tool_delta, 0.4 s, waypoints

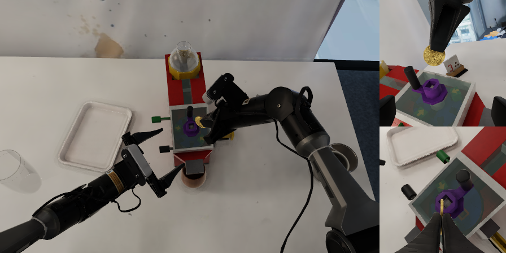R 48 602 366, -61 74 28, 56 16 81, 1. L -44 628 301, 76 16 63, 53 39 -75, 92. Camera 854, 1 86 50, 100 -1 0

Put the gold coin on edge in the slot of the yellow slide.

R436579520506480447499 L471549513527482460501
